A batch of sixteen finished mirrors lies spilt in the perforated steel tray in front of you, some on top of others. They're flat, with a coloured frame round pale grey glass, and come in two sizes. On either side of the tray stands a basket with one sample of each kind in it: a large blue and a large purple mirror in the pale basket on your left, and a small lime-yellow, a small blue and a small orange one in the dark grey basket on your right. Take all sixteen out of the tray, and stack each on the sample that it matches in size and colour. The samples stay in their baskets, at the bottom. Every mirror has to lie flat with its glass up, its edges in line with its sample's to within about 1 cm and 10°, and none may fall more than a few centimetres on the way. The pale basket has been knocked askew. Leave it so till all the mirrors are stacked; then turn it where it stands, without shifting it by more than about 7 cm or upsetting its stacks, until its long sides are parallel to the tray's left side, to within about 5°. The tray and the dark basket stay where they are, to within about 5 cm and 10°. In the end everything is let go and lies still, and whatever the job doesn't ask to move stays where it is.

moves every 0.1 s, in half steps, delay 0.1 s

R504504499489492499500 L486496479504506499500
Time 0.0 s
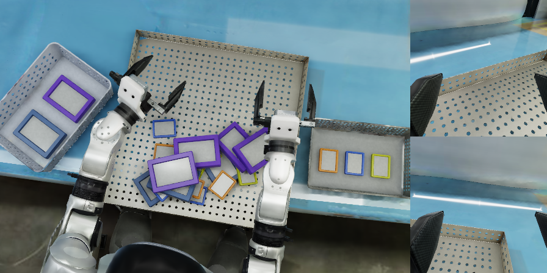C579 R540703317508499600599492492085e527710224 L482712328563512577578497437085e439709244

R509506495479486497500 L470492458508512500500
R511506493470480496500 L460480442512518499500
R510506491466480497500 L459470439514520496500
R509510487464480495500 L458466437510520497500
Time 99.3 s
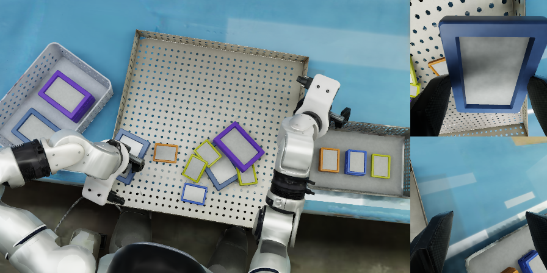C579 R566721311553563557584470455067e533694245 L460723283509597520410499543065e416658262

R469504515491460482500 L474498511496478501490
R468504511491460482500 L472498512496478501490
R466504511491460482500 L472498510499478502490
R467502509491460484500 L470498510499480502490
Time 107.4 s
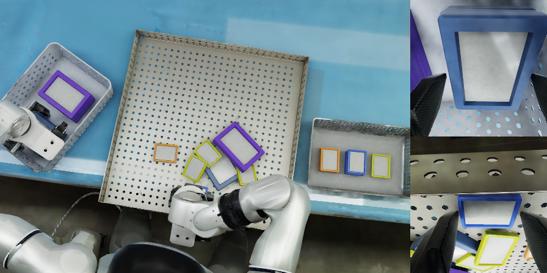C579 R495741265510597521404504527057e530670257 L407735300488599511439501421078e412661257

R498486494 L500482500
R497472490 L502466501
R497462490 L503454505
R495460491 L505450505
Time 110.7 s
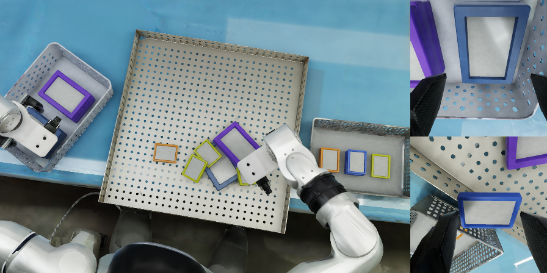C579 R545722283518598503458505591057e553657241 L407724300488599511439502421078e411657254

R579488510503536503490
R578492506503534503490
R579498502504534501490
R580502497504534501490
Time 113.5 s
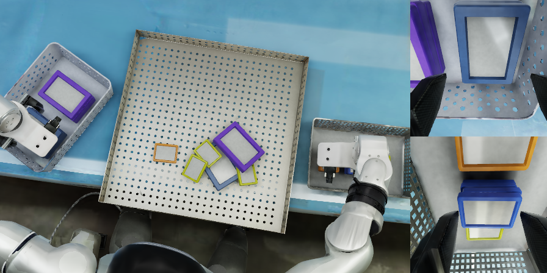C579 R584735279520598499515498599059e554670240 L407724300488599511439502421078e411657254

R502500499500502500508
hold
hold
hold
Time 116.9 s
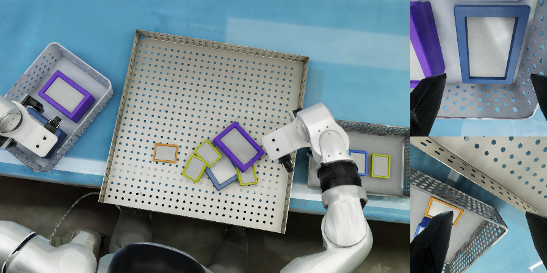C579 R549723292512599502460503591067e549661245 L407724300488599511439502421078e411657254

R421512513499466502505
R420512511500464500500
R418510512500464500500
R419510507500466500500
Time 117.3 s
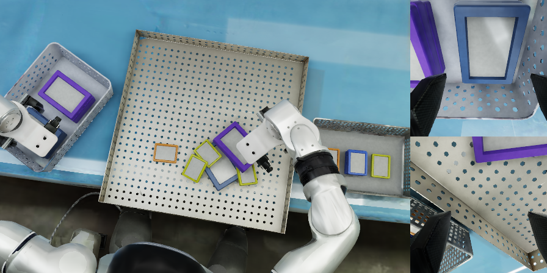C579 R535726294512599503442505581072e545662249 L407724300488599511439502421078e411657254

R421512505500466500500
R420512503500466500500
R419510501500466500500
R419508499500468500500
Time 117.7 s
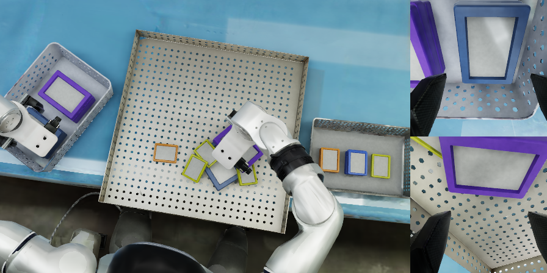C579 R521728294511599504427506568072e539664253 L407724300488599511439502421078e411657254

R420508497502468501500
R420508495502468501500e467516515
R420508495504468501500e464516514
R419508491504468499500
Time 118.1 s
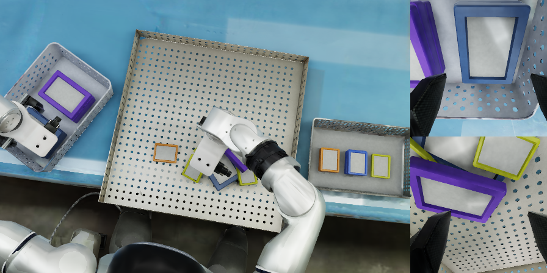C579 R507730294510599508415505552072e533665256 L407724300488599511439502421078e411657254

R420510488504468499500
R422508488504468499500
R426508487504470501500
R452506490504480499500
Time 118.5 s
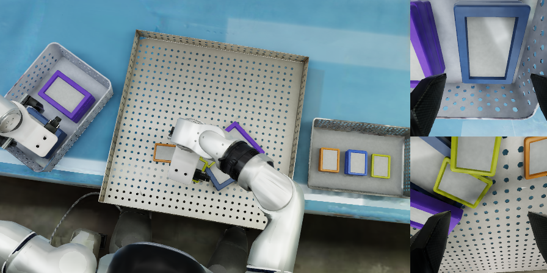C579 R494731291509599511407505535072e526667258 L407724300488599511439502421078e411657254

R458504491504484499500
R456504489504484501500
R453506488504482501500
R466504490502486501500
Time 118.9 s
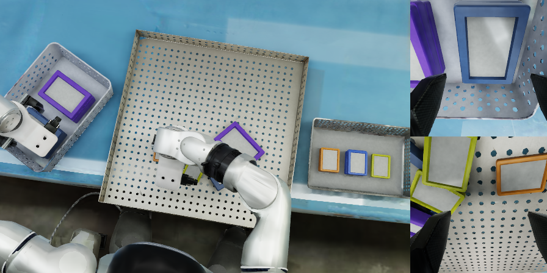C579 R487732290509599515404505527072e521668259 L407724300488599511439502421078e411657254

R471504491502488499500
R473502491502490499500
R475502492502490499500
R478502496502492501500
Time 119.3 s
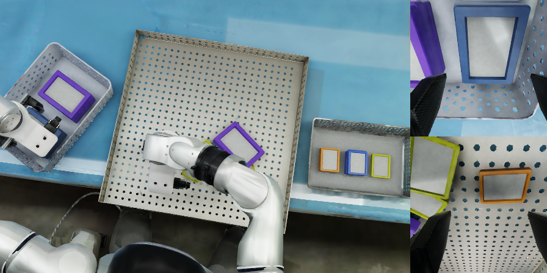C579 R482732288508598516402505521072e518668259 L407724300488599511439502421078e411657254

R478504494501492502500
R480504493501492502500
R480502493500492500500
R484502494500494500500
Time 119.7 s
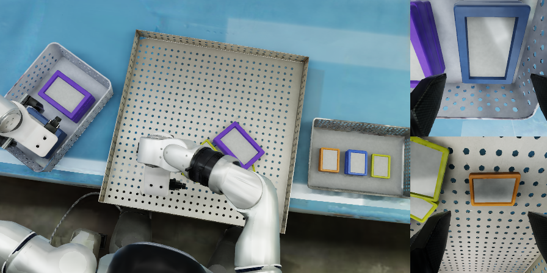C579 R480733288508598518402505518072e516668259 L407724300488599511439502421078e411657254

R488502495
R495502495
R495502495
R495502495
R495502495
R495502495
R497500497
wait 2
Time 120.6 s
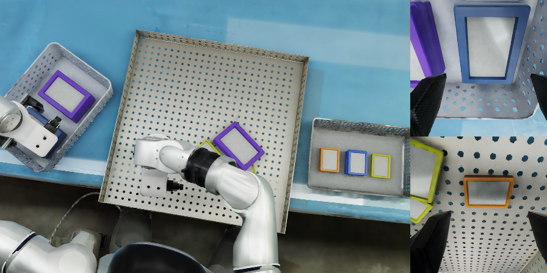C579 R478733287508598518401505516072e515669259 L407724300488599511439502421078e411657254

hold
hold
R501518502504500501500
R502536501507500502500
R502540501506500500500
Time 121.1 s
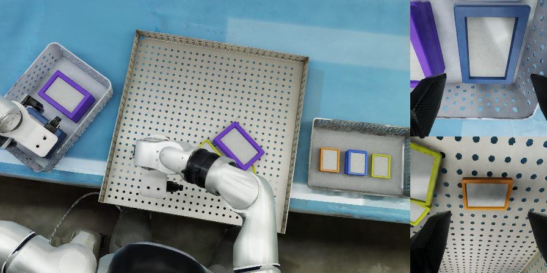C579 R478736287506598519401503516072e515670259 L407724300488599511439502421078e411657254

R502534501
R501522504
R505516505
R503508503
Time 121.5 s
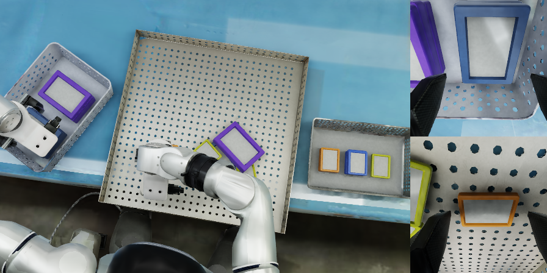C579 R478740287506598520401503516072e514673258 L407724300488599511439502421078e411657254

R502504501
hold
hold
R502502499500500500467
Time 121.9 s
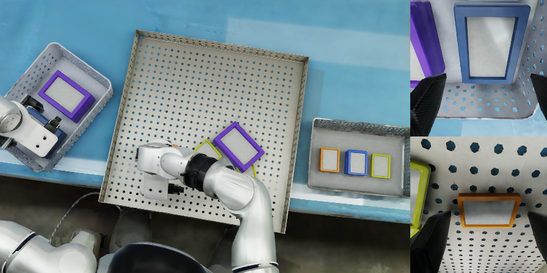C579 R478741287506598520401503516072e514673258 L407724300488599511439502421078e411657254

R502502499500500500467
R500502500500500500480
R502502499500500500482
R502502499500500500482
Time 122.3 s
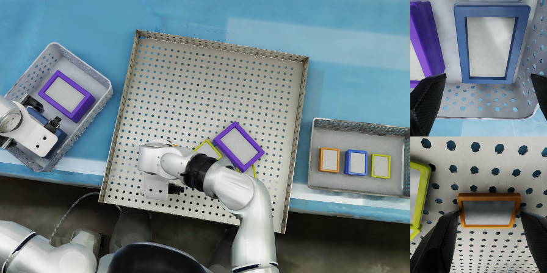C579 R478741287506598521401503516057e515673258 L407724300488599511439502421078e411657254

R502502499500500500482
R502492499
R502484499
R500472500
R496460501
R496456501
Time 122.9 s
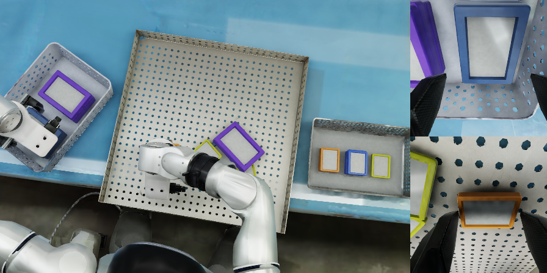C579 R479737288507597522401504516057e516671259 L407724300488599511439502421078e411657254

R496458499
R495472497
R495484497
R496492499
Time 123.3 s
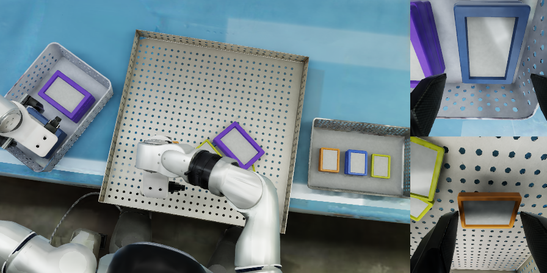C579 R479733288507597521401504515057e517668259 L407724300488599511439502421078e411657254

R499492502
R499494502
R498494501
R498496501
